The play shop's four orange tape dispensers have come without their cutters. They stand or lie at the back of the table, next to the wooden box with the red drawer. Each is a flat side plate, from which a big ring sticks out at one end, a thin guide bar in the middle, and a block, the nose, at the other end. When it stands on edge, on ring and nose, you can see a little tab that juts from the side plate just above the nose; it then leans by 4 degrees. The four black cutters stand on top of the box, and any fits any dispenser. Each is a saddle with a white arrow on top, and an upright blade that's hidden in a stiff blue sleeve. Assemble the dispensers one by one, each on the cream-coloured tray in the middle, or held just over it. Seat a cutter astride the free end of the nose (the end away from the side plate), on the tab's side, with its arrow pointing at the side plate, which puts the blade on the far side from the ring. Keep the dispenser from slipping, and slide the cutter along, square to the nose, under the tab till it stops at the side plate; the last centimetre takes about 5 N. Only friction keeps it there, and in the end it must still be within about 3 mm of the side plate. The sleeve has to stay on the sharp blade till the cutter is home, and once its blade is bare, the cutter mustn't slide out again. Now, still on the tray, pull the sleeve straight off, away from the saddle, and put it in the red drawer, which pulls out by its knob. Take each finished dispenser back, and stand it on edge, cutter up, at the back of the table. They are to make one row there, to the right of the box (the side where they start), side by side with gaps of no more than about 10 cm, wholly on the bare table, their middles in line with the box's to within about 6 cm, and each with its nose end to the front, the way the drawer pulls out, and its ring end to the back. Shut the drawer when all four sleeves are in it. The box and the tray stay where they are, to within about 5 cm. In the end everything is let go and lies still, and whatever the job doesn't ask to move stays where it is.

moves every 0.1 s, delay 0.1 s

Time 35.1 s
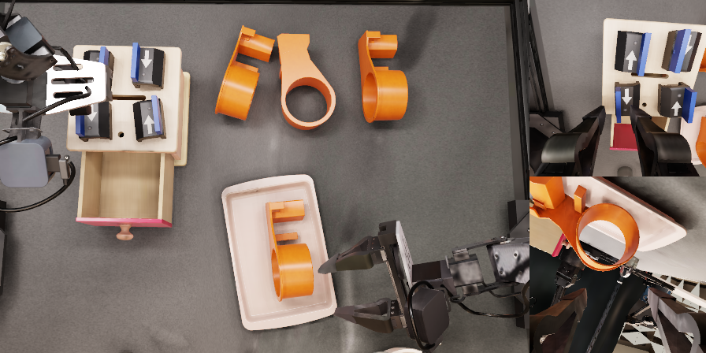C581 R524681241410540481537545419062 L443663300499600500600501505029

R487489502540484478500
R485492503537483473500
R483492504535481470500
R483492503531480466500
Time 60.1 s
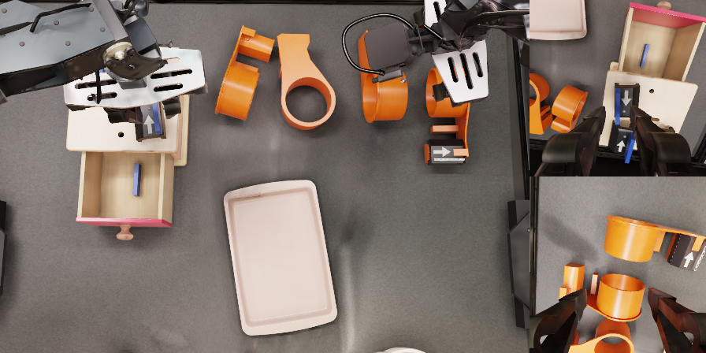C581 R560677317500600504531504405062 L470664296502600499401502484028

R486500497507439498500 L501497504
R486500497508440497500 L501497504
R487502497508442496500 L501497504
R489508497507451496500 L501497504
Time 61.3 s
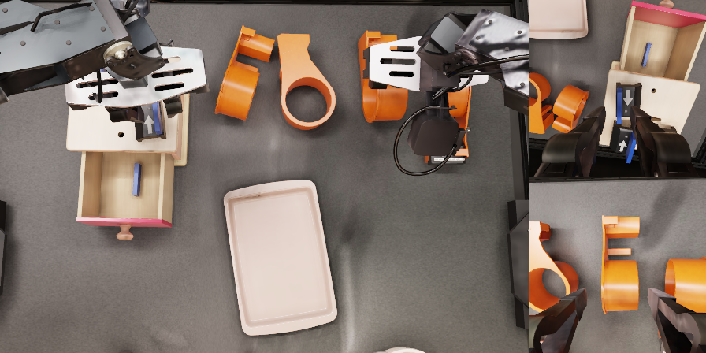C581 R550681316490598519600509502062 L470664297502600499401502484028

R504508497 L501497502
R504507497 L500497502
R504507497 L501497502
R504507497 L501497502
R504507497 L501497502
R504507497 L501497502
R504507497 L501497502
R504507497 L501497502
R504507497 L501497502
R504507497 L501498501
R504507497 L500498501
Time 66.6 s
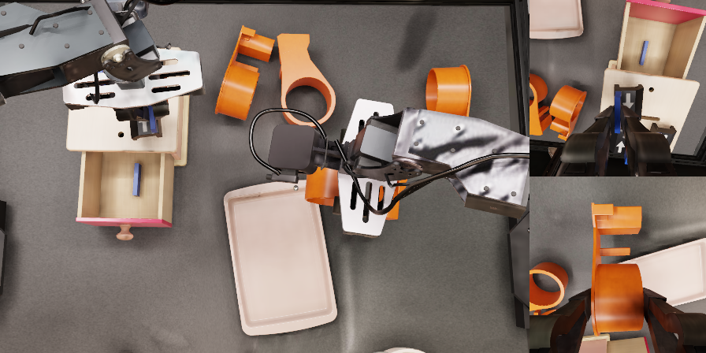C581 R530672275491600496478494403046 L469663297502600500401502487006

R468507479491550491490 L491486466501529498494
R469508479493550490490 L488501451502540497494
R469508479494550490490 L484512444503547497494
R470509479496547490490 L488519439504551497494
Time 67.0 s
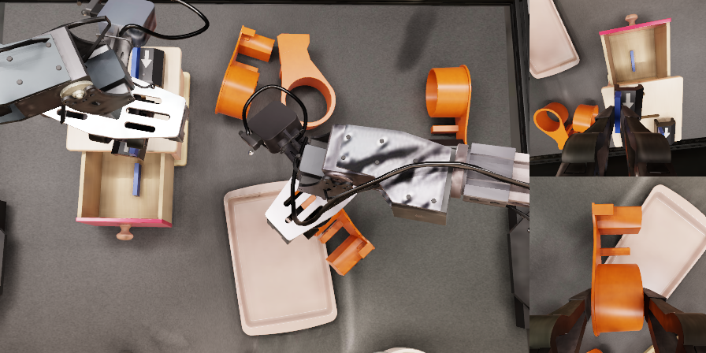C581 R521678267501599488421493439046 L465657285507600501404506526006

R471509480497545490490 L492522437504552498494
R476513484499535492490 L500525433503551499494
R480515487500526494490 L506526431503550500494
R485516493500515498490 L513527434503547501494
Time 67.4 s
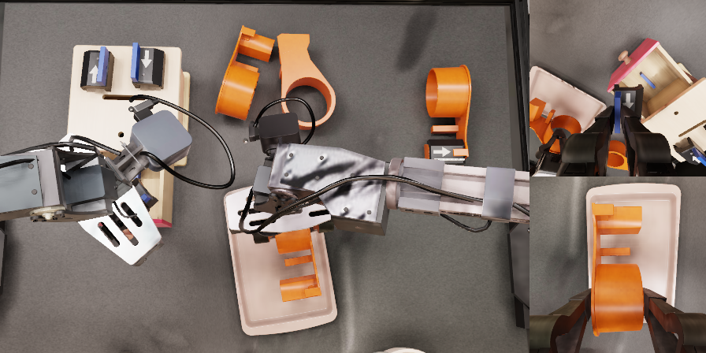C581 R514684261508598482401506488046 L464663263512599501439507579006

R489515496500507501490 L518529437503543502494
R491509498501502502490 L529533448502533504494
R494506499 L542531457502525504494
R497503498 L552530470502515503494
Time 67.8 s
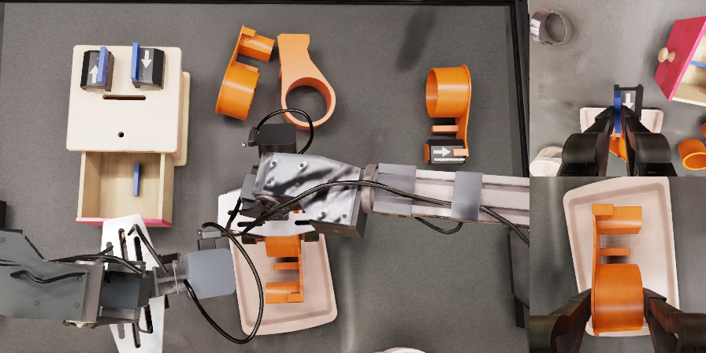C581 R512691260509598481400508498046 L472671242511599498484503599006

R497500498 L556530478501509503494
R498498498 L549531486501506502494
R498497498 L541531491501504501494
R499496498 L530526495
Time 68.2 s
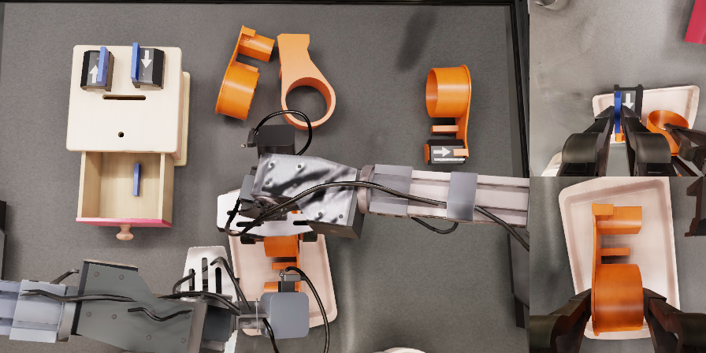C581 R511692260508598481400508498046 L490680237509600499495501600006

R499496498 L520522498
R499496498 L512514499
R498496498 L506510499
R499496498 L503507499
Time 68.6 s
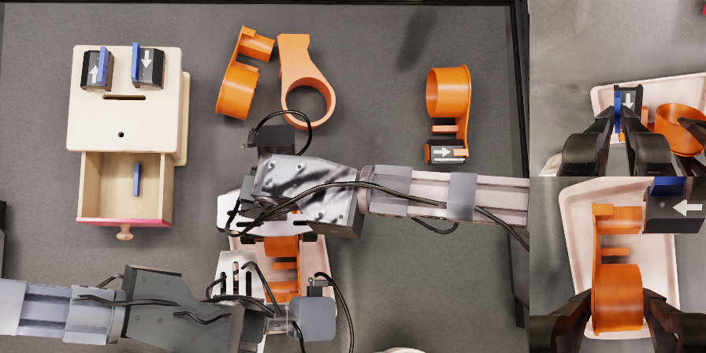C581 R511692260508598481400508498046 L497685236509600500497501600006

R499496498 L501506499
R499496498 L500505499
R499496498 L501505499
R499496498 L501505499
R498496498 L500505499
R499496498 L501504500
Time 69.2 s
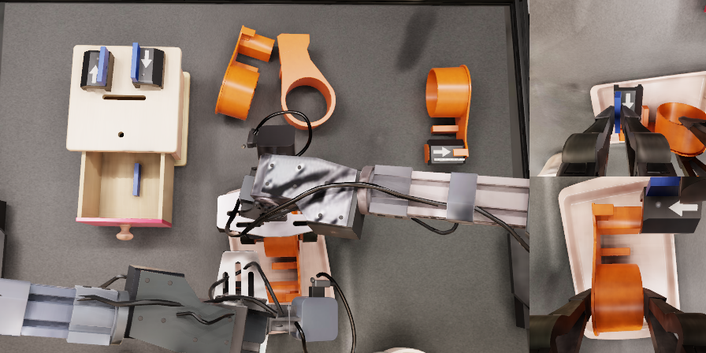C581 R511692260508598482400508498046 L497686236509600500497501600006

R499496499 L500504499
R499496499 L500505499
R499497499 L500505499
R499496499 L500505499
R499496499 L500505499
R499496499 L500505499
R499497501 L500505499
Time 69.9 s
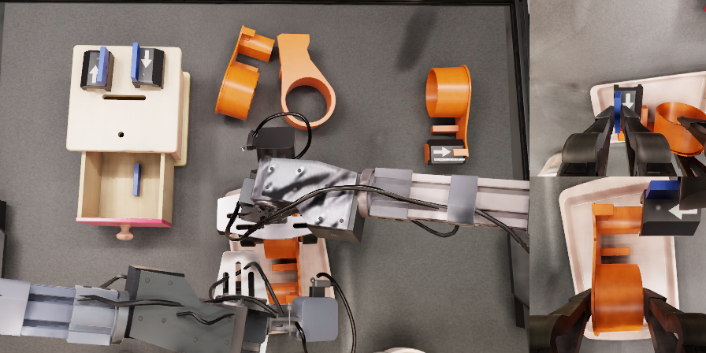C581 R511692259508598482400508497046 L497686236509600500497501600006

R499498501 L500505499
L500504499
R499499502 L500502500
R499499501
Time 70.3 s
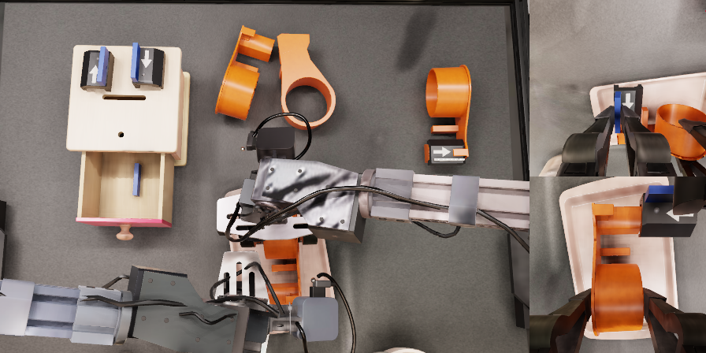C581 R511692259508598482400508497046 L497687236509600500497501600006

hold
R499499502
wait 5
L501501499
hold
L504501497500499499494
L506502496501498498494
L508503495501498498494
L508503495501499498494
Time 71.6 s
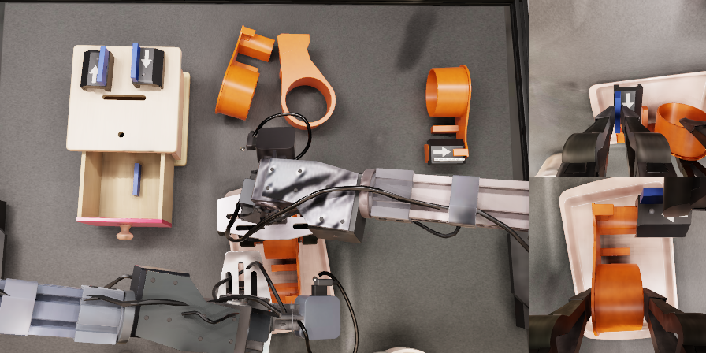C581 R511692259508598482400507497046 L499687236510600500496500600006

L506502494
L505504495501499499494
L505505495
L504505496
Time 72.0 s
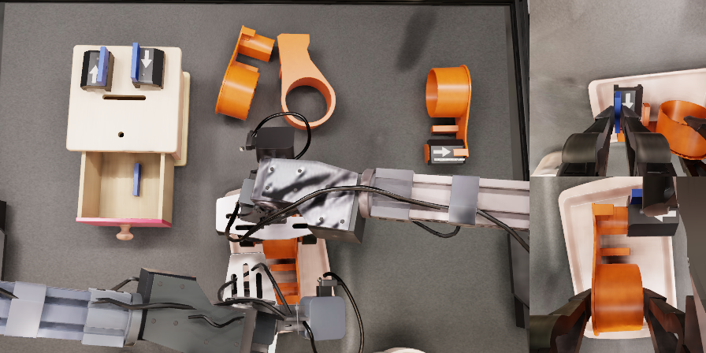C581 R511691259508598482400507497046 L501689236511599501495500600006

L503506497
L503507498
L503505498
L502505499
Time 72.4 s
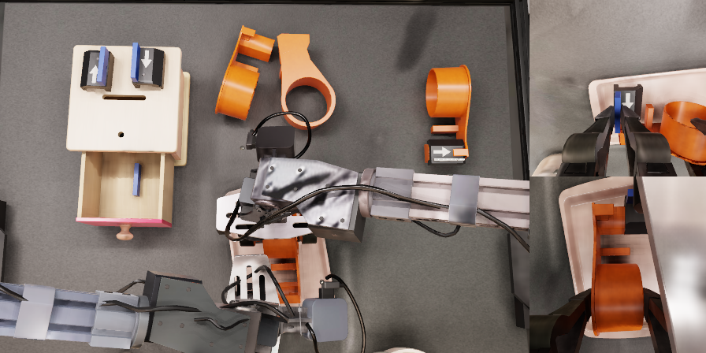C581 R511691259508598482400507497046 L501691235511599501495500600006

L502507499
L502509499
L501510500
L500500500
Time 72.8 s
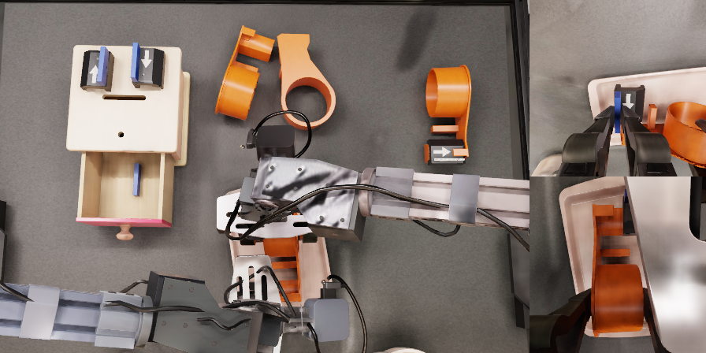C581 R511691259508598483400508497046 L502692235512599501495500600006

L500500500
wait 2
L501501500
hold
L504501501499500500494
L507500502
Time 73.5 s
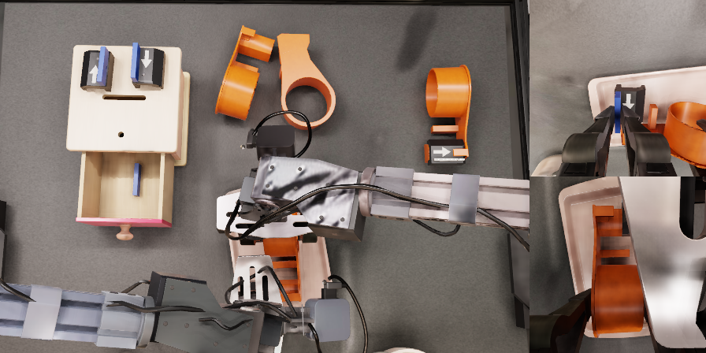C581 R511691259508598482400508497046 L503692235512599501495500600006

L509499503499500499494
L511499505
R500501500500501500490 L511499504499500499494
R499500500 L511499504500500498494
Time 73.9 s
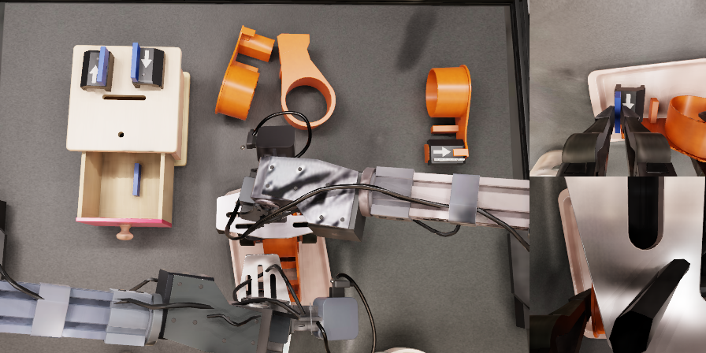C581 R511691259508598482400507498046 L505692235513599500495501600006

R498501500500503500490 L512498504
R498501500500504500490 L513499503500500498494
R498500500500503500490 L510499503
R497500501500504500490 L510499504
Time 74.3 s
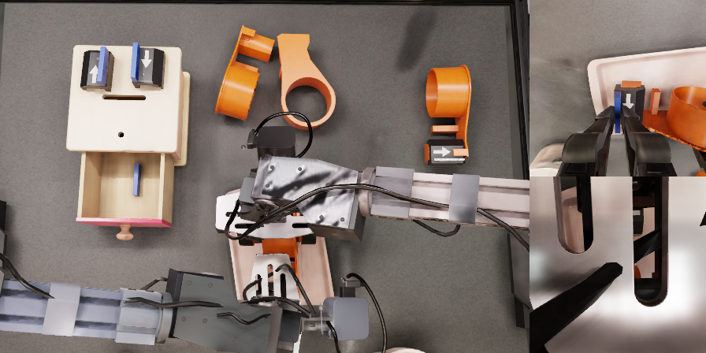C581 R511691259507598482400507499046 L508691235514599499496501600006

R496500501500505500490 L513499505500499497494
R496500500500505501490 L512499504
R495501501500506501490 L515498505500499496494
R493501501500507501490 L518499504500499496494
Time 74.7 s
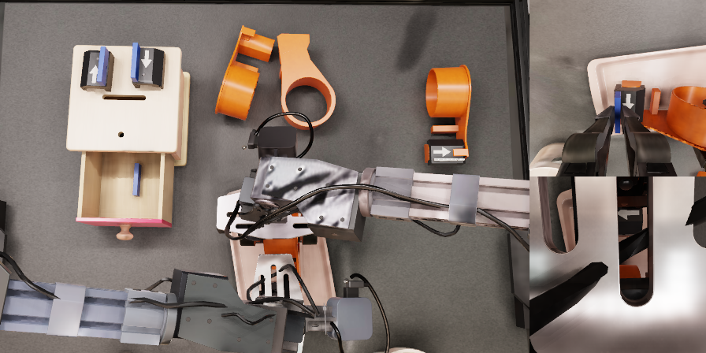C581 R511691259508598482400508499046 L509691235513599499496501600006

R493501501500507501490 L517498506500499496494
R500500500500500500490 L500500500500500500494
R500500500 L500500500
L502500501
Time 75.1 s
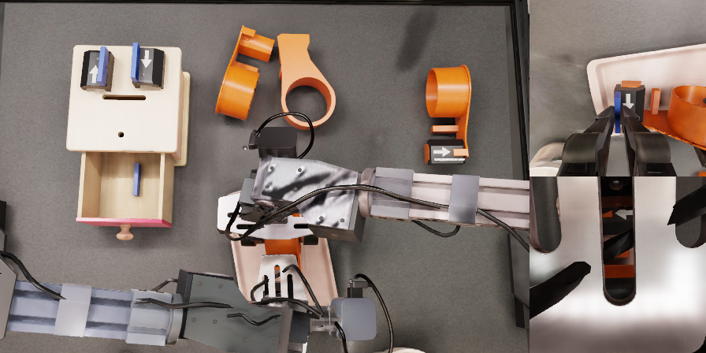C581 R512691259509598482400509499046 L510691235512599499495501600006

hold
L502499501
L502498501
L503494501
L504490500
L505485500
L506479500
L504474500
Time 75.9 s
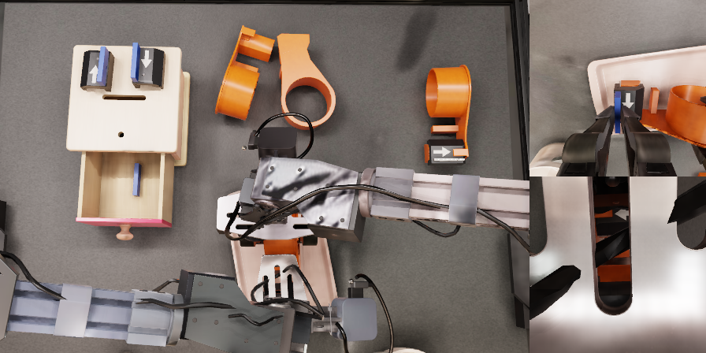C581 R511691259508598481400508499046 L510690235510599499495501600006

L504470499
L492467499500501498495
R502500501 L480466498500501500494
R503496502 L460471501501499502494
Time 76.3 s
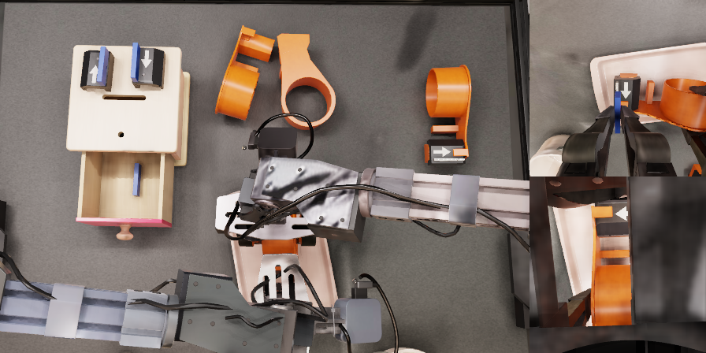C581 R511691258507598481400508501046 L509683235510599500495501600006

R502492503 L444478502501498504494
R504483505 L435483510502488502494
R505475508 L433485519503479499494
R518474511499499500490 L435488532504469494494
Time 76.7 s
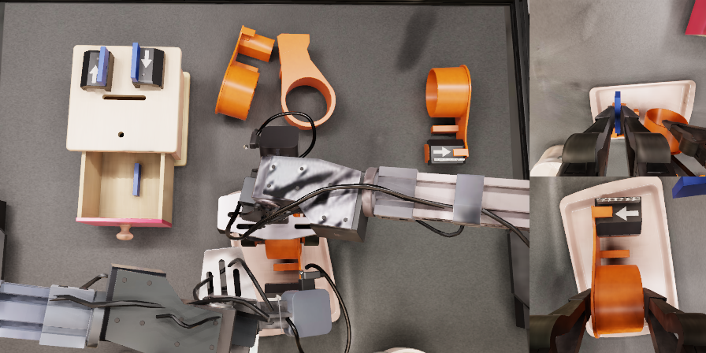C581 R512688259509598481400509500046 L491677238507600502485499599006

R531477515 L436491541504462491494
R551488516498500499490 L443493548504455490494
R564497516 L449496550504452491494
R569504516497501500490 L458500550504449494494
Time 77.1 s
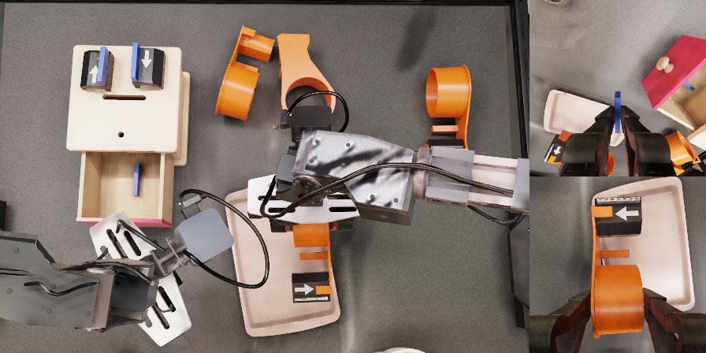C581 R524681263508598480400508499046 L470672250514598511439499579006

R570507517497503501490 L465502550504447496494
R560509526498504501490 L470506547505450498494
R550509533499505500490 L474509543505455499494
R532510546499504499490 L480518532504469501494
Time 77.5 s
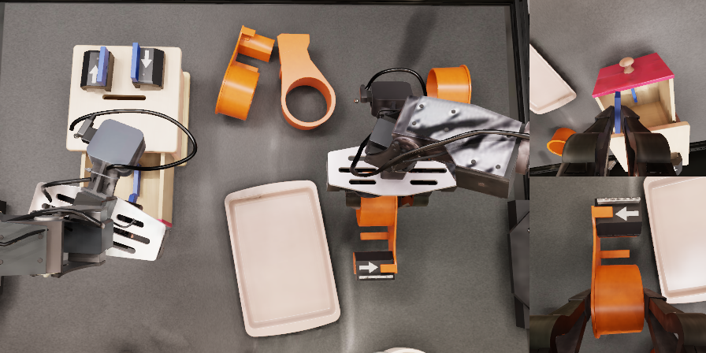C581 R545681271504597478400505502046 L460672267510597523403504525006

R520511555499502498490 L485524525503480501494
R511513559 L489534517502491503494
R505514561 L491540513501497504494
R503516557 L492542511500499504494
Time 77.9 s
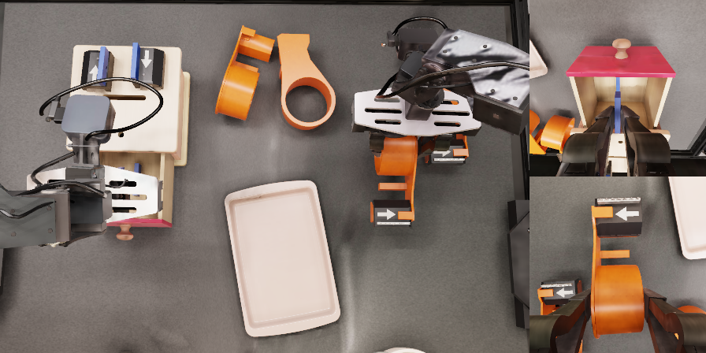C581 R551683290503598478400504505046 L457679275505596528400504502006

R502518553 L493541510500500503494
R502519544 L493534508500500503494
R502519537499499499490 L493528506500500503494
R501519524 L493519503500500503514
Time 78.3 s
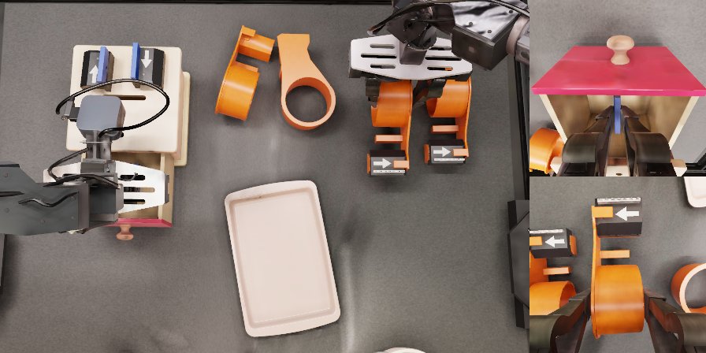C581 R551687308503598478400504505046 L457690279504596528400504502006

R501518516 L493513502500500503509
R501515509 L493507500500499503505
R501513505 L493503499500499503500
R501510503499499499518 L493491496
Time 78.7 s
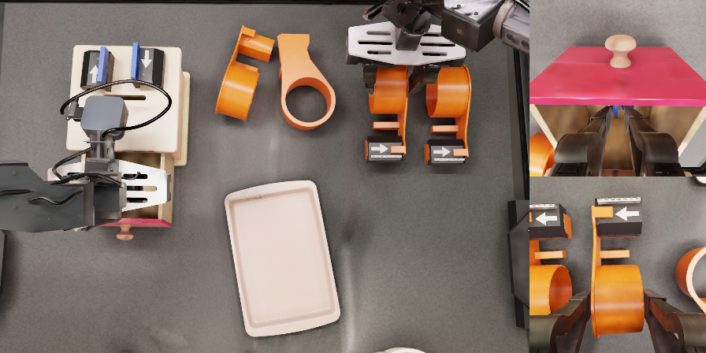C581 R551691313503598478400505504046 L457693279504596528400504502014

R502508502499499499518 L494479492501500502500
R502504503499500499515 L498462490501503501500
R502501503 L502452487500507500500
R501491503 L502450491500518502500
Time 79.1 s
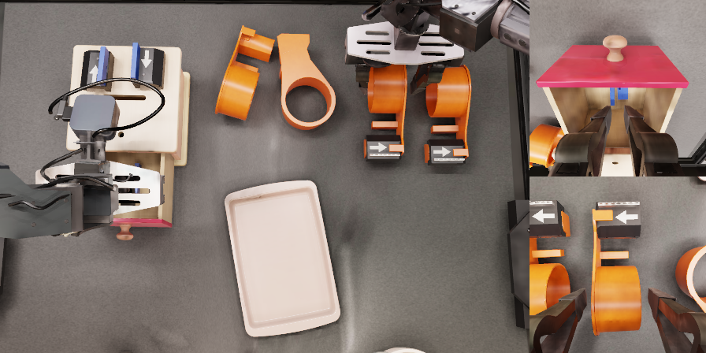C581 R550692313503598478400504504062 L455684277503596528400503502014

R500481505 L500452495500528504500
R496475503502508500500 L500459502501540506500
R491471501504516500500 L501465508501547508500
R481478494506529501469 L502475517501549511514
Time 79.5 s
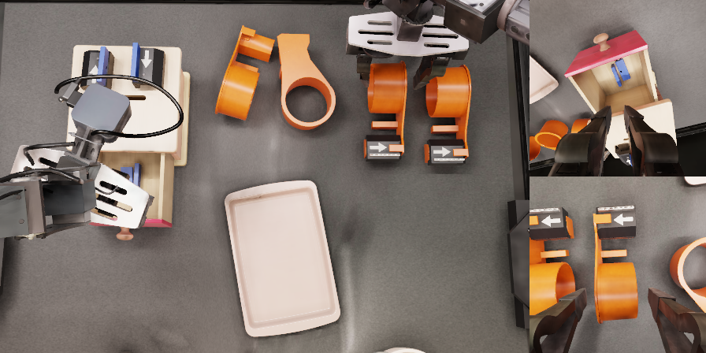C581 R550685314503598479401505511062 L456668276509596525410497543014

R472486488508537502469 L503481523501548513514
R465493483507544504481 L504488528499547515508
R464499479505547506500 L504495530498547517500
R464502479502549508500 L505498531497548516500
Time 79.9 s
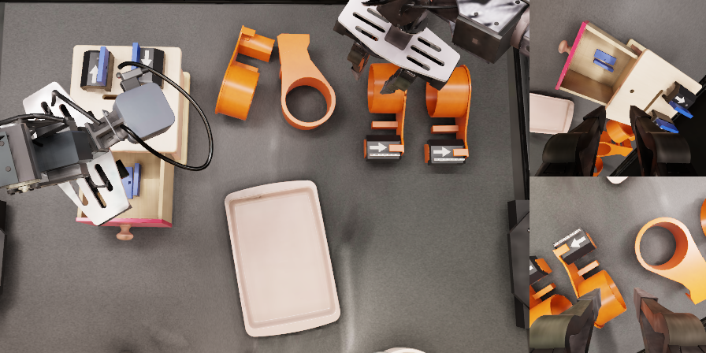C581 R539678311491599490419499559032 L456661284508598520456485589028

R464502480500550509500 L506499531496549515500
R468506481497546509500 L507498531495550513500
R471511482495541509500 L506498531495550511500
R480521487495528507500 L506498530494551509500
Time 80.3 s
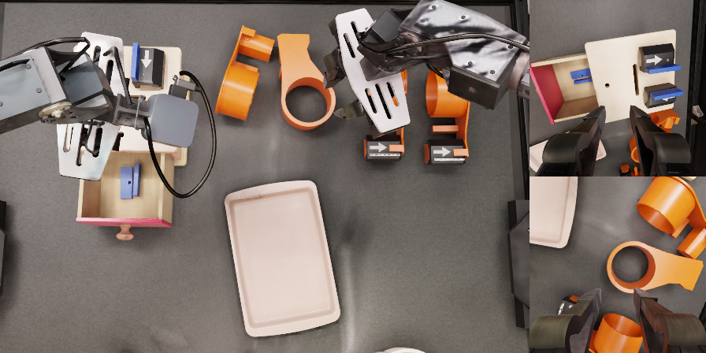C581 R526678304475597500472493596032 L457659296501599513524487596028

R487530490496518504500 L506498530493551508500
R496534494498509501500 L506499530493552507500
R500536495498503498500 L506498530493552505500
R503529495498500497500 L506500528493550503500
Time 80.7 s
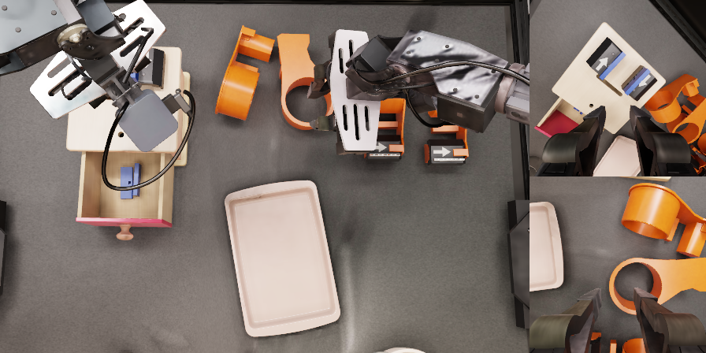C581 R520683303468595504495494600032 L459658308498600507581497558028

R504522494498500497500 L506502526494547501500
R504516495498499497500 L504509520495536500500
R504514496498499497500 L504515514496525500500
R504513495498499497500 L503518506497513500500
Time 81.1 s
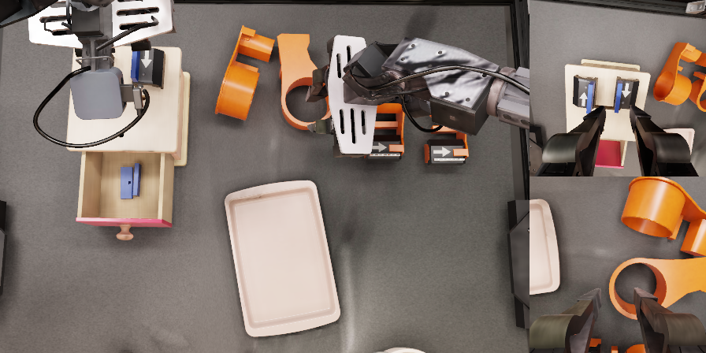C581 R520686302468595504496494600032 L461659318499600502600501507028

R504513495498499497500 L503517501498506500500
R504513495499499496500 L501513498
R504513496499499496500 L498510496
R504513496498499497500 L498507496
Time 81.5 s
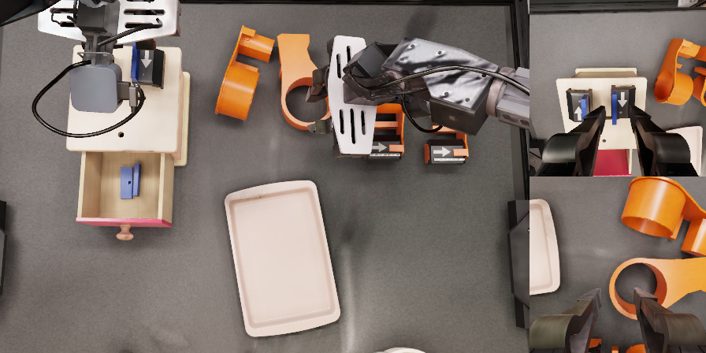C581 R520686302468595504496494600032 L462662320501600503600499498028

R504513496498498497500 L498506496
R504513496498499497500 L498506497
R504513497499499497500 L498506497
R504513497499499497500 L497506496
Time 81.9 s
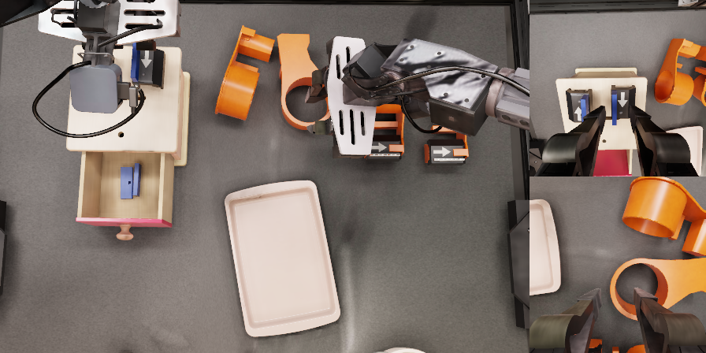C581 R520686302468595504496494600032 L462663320500600502600500498028

R505513496498499497500 L498505497
R505513496498499496500 L498505496
R505513496498499496500 L497506496
R505513496499499497500 L498505497
R504512497499499497500 L497505496
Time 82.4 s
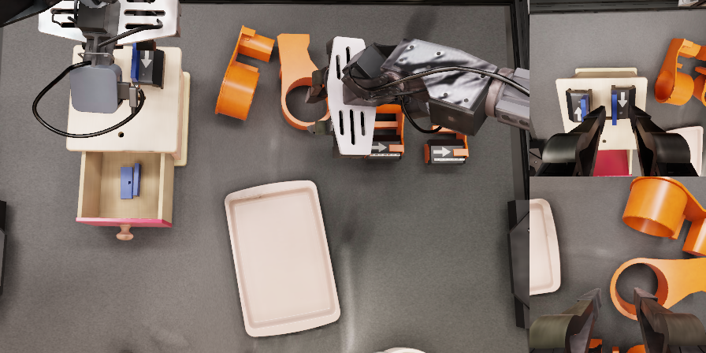C581 R520686302468595504496494600032 L462663320500600502600500498028

R504512496499499497500 L497505496
R504512496498499497500 L498505497
R504512496498499497500 L498505497
R504512496498499497500 L497506496
R504512497499499497500 L498505496
R504512497499499497500 L497505496
R505512496498499497500 L498505497
R505512496498499496500 L498505497
R504511496498499497500 L498505497
R504512497499499497500 L498505497
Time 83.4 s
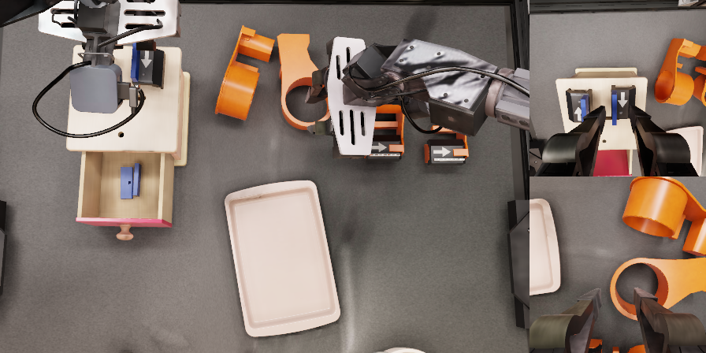C581 R520687302468595504496495600032 L462663320500600502600500498028

R504512497499499497500 L498505497
R504511497499499497500 L497505497
R503511497499499497500 L498504497
R504512496498499497500 L499502498
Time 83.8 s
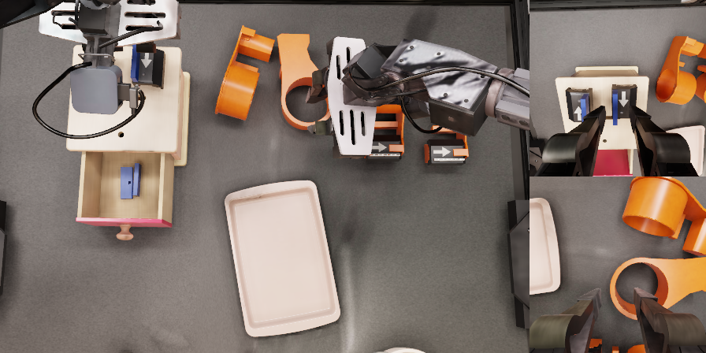C581 R520687302468595504496494600032 L462664320500600501600500498028

R504512496498499497500
R504512496498499497500
R504513497499499497500
R505515496499499497500
R506522495498499496500
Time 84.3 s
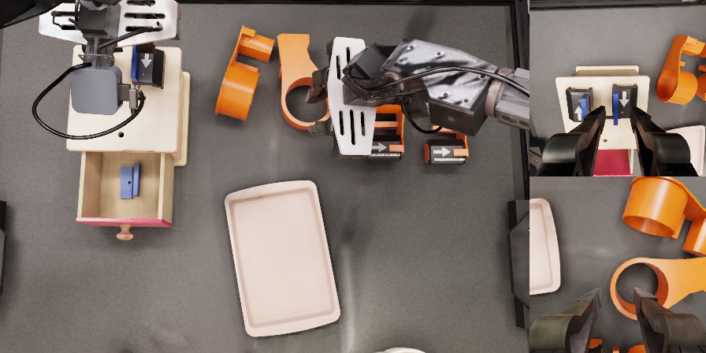C581 R520687302468595504496494600032 L462664319500600501600500498028

R506528494497498495500
R507533494497498495500
R507536494497498495500
R507534495498499495500
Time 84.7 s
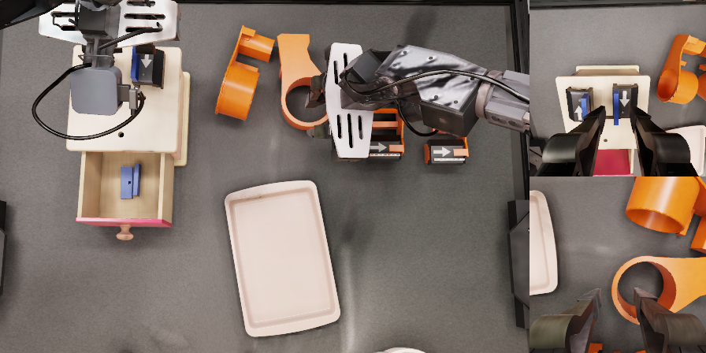C581 R521692302469595503495495600032 L461664319499600501600501498028

R507532495498499496500
R507525495498499497500
R507522495498499496500
R507517496498499496468
